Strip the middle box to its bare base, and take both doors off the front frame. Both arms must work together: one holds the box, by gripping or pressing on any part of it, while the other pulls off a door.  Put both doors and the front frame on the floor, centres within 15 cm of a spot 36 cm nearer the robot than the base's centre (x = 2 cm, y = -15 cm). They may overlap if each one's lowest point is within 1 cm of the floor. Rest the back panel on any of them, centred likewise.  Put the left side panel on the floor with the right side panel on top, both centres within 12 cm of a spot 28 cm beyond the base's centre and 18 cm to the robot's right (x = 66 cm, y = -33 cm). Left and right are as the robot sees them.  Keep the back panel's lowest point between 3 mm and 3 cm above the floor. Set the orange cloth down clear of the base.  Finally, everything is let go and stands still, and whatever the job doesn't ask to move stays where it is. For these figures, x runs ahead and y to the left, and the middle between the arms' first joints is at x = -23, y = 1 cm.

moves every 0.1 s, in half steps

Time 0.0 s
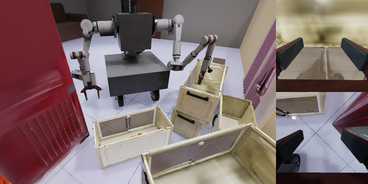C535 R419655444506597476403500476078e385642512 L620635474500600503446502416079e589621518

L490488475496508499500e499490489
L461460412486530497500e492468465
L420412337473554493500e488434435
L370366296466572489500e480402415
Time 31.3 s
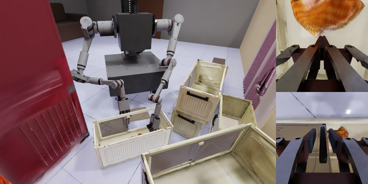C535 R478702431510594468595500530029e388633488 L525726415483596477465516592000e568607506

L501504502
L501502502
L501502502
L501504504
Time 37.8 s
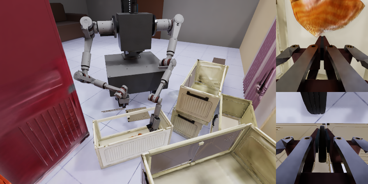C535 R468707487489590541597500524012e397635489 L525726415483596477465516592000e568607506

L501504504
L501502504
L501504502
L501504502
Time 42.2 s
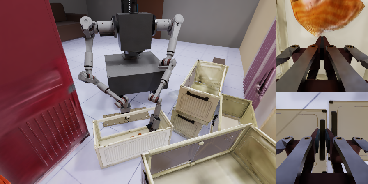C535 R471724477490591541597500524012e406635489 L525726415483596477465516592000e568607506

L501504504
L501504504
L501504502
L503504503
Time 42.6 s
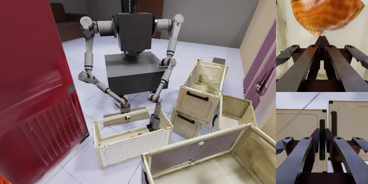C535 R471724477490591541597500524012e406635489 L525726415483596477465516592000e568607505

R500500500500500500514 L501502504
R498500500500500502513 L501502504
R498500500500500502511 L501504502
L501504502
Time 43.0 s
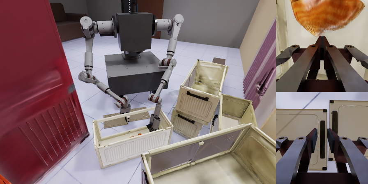C535 R470724477490591541597500525023e406635489 L525726415483596477465516592000e568607506

L501504502
L501504502
L501502504
R497490497 L501504504
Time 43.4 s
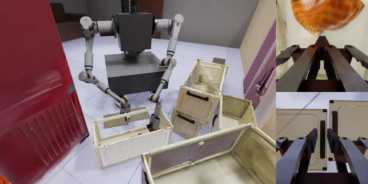C535 R470724478489591541597500525023e406635489 L525726415483596477465516592000e568607506

R493478496 L503504503
R491474494 L501502502
R491474494 L501504504
R491474494 L501504504
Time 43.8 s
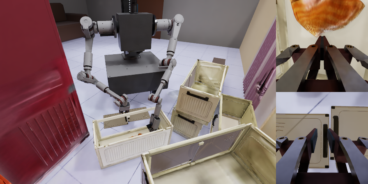C535 R468719478489590541597501525023e403635489 L525726415483596477465516592000e568607506

R493480494 L501504502
R491480494 L501504502
R491476494 L501502502
R491474494 L503504503
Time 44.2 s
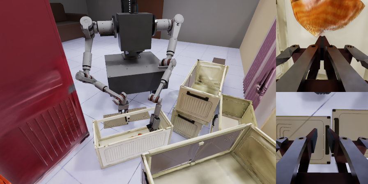C535 R466714477489590541597501525023e401634488 L525726415483596477465516592000e568607505

R491474494 L501504504
R491474494 L501502504
R493482494 L501504502
R493482494 L501504502
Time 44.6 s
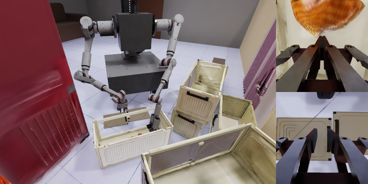C535 R465710476489590541597501525023e399633487 L525726415483596477465516592000e568607505

R491476494 L501502504
R491474494 L503504505
R491474494 L501504502
R491474494 L501504502
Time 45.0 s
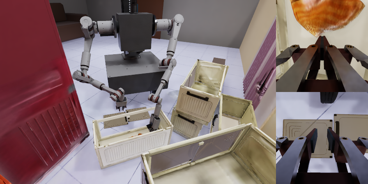C535 R463705475489590541597501525023e398633486 L525726415483596477465516592000e568607506

R493480494
R497490497 L501504502
L501504502
L501502504
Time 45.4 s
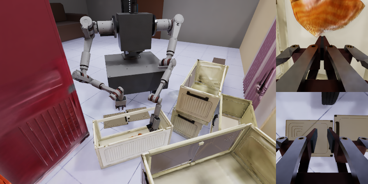C535 R462702474489590541597501525023e397632485 L525726415483596477465516592000e567607505

L501502504
L501504504
L501504502
L501504502
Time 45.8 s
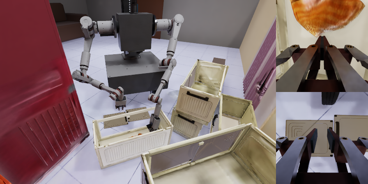C535 R462702474489590541597501525023e397632485 L525726415483596477465516592000e568607506

L501504502
L503504505
L501502504
L501504502
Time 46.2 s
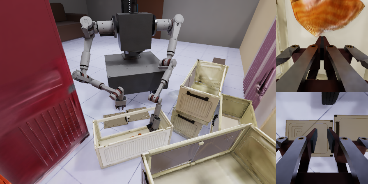C535 R462702474489590541597501525023e397632485 L525726415482596477465516592000e568608506

L501504502
L501502502
L501504502
L501504504
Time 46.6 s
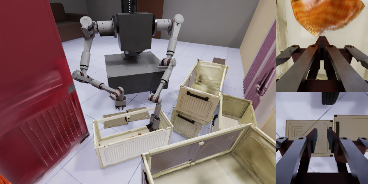C535 R462702474489590541597501525023e397632485 L525726415483596477465516592000e567607505

L501502504
R500500500496540517522 L503504503
R500502500491578535522 L501504502
R504500501491586537515 L501504502
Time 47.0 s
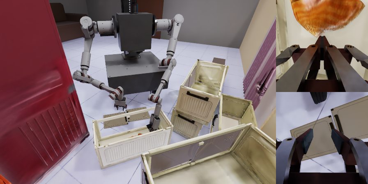C535 R462702472489591540597518486043e398633487 L525726415483596477465516592000e568607505

R503500505491586537500 L501504504
R501500502490586539500 L501502504
R501500502490586539500 L501504502
R503500503491586537500 L501504502
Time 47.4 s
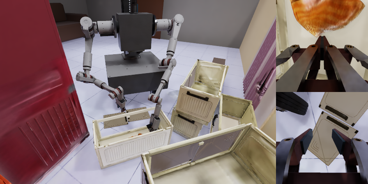C535 R462702472489591540557539428044e403637493 L525726415483596477465516592000e568607505

R503500503491588537500 L501502504
R503500503490586539500 L503504503
R503500503492586539500 L501504502
R503500503491588537500 L501504504
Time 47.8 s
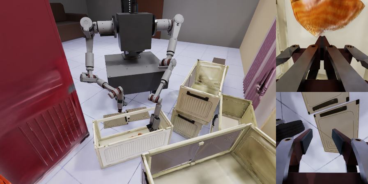C535 R462702472489591540486539409044e408639498 L525726415483596477465516592000e568607506

R503500505491586537500 L501504502
R503500505490586539500 L501502502
R505500503495548521500e512502509 L501502504e502502500
R505500503495548519500 L503504505
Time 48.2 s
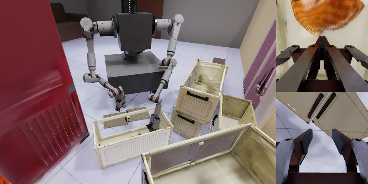C535 R463702474490590541440527425044e412640503 L525726415482596477465516592000e568607506

R498500500496538517500e503500503 L501504502e498500500
R501500502501508502500e492498492 L501504502e496498499
R500500500496538517500
R499500498495540519500e503500503 L501504502e500502502
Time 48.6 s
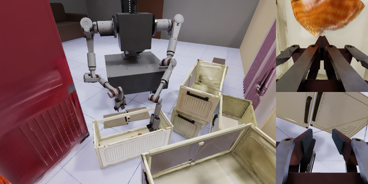C535 R462702473489591541417515445044e412640503 L525726415483596477465516592000e568607505

R503500503495548521500 L501504502
R500500500496538517500 L501502504
R504498501500508502500 L501502504
L501504502
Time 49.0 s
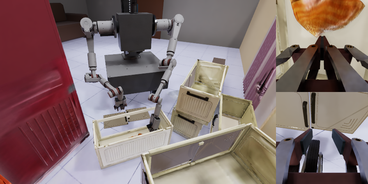C535 R462702473489591541407505464044e414641504 L525726415482596477465516592000e568608506

L501504502
L501504504
L501504502
L501502502
